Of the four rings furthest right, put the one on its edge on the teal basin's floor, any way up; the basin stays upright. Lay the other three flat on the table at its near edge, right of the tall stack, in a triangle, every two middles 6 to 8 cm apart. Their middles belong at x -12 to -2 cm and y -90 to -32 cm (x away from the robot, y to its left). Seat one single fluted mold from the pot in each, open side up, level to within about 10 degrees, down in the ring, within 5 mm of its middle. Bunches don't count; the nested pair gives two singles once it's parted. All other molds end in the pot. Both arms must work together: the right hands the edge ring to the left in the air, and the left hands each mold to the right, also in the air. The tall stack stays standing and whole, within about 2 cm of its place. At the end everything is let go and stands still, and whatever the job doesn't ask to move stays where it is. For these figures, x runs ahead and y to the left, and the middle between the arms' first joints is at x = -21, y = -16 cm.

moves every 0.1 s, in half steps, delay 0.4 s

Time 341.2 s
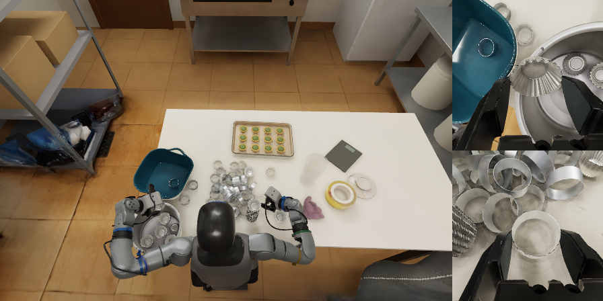C556 R534770362432560542552500585047e567738297 L424739343541583539535525410052e415700280

hold
hold
hold
hold
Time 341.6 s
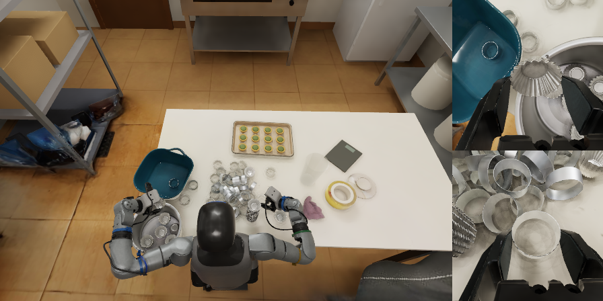C556 R534770362432560542552500585047e567738297 L425738345544579542543522413052e415700280

R519496495500508500490 L502500506500496494500
R538494488498514501490 L505498509501490487500
R558488478501522502490 L506494515503486481500
R568482476502526501490 L507492519502482477500
R567478474504526501490 L508490521504482476500
R565476472506526500490 L508492521503480474500
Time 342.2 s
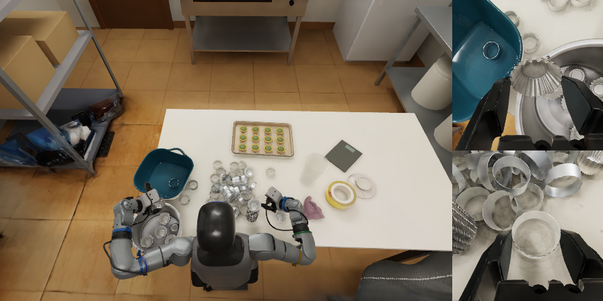C556 R536771361433561543555501584047e567737295 L425738345545578544546522414052e415700280

R563480464506526500490 L508492521503480474500
R560482463506524500490 L510492520503482474500
R560486461506524500490 L510490522503480472500
R563492458504526501490 L511488524504478470500
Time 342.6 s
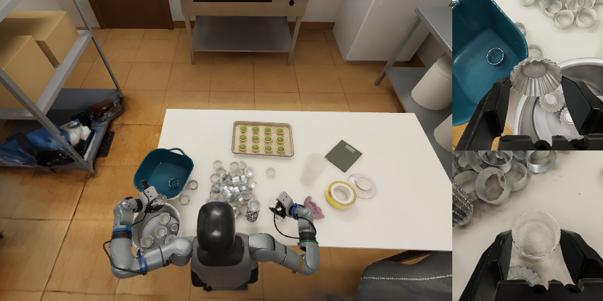C556 R547770356440562551566502575047e567735288 L426737348550572549555517419052e414700281

R549496468502522499490 L509492518502484477500
R544502472502520499490 L512492520503482474500
R545510467502520499490 L513490524504478470500
R544520463500520500490 L516488527505474464500
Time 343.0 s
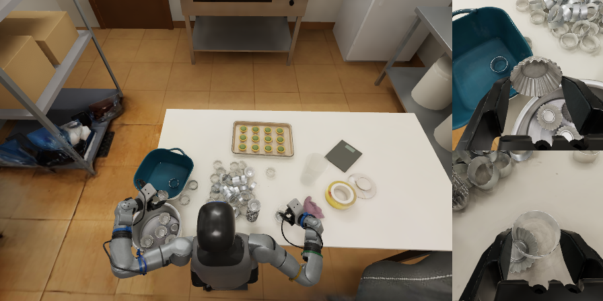C556 R559767347450560562578501563047e565733278 L428735352554561559569509428052e414701281

R539522467499518498490 L516488529505474464500
R529528476499512498490 L516488529505474464500
R522534482499508498490 L516488529506474461500
R511536487 L518486530506476461500
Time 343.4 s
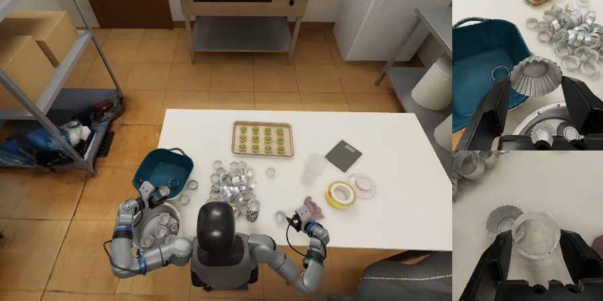C556 R566768342457559568585501552047e562733273 L429733356554550567578498438052e414702281

R505534488 L521486532507478463500
R501522489 L536482542502490468500e486526526
R502514491 L551480551502502475500e477564546
R500510492 L546492541495508483500
